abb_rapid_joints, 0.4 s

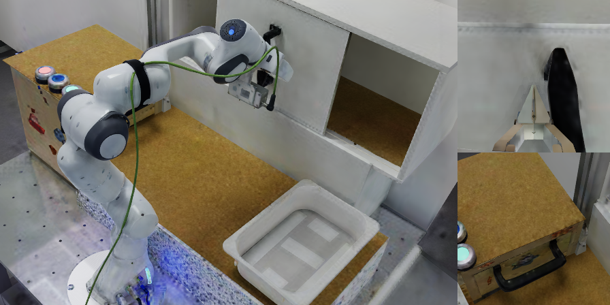R joints -10 -26 1 -124 12 141 29, 564 -75 386, 70 2 -72, -2 100 1, 0. Camera -614 -856 1267, 59 47 -66, 66 -75 6
MoveAbsJ [-10.3,-26.2,0.7,-123.7,12.0,140.7,29.2], vmax, fine, tool0;
g_MoveTo 0.0;

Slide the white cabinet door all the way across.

MoveAbsJ [-11.6,-29.2,10.3,-125.7,7.3,141.2,41.8], vmax, fine, tool0;
